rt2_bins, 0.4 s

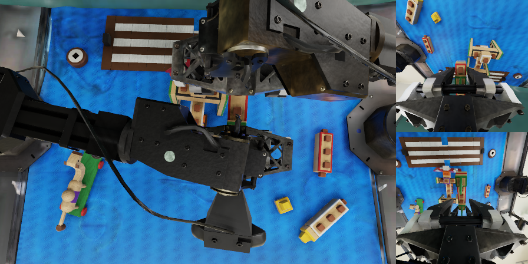R 11 -47 322, 20 -13 -97, -7 -99 12, 45. L -66 -55 224, 22 -16 -96, 8 99 -15, 31. Camera -138 9 678, 20 0 -98, 1 -100 0

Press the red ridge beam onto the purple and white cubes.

0 128 131 118 124 127 127 67 127 127 129 127 128 128 255
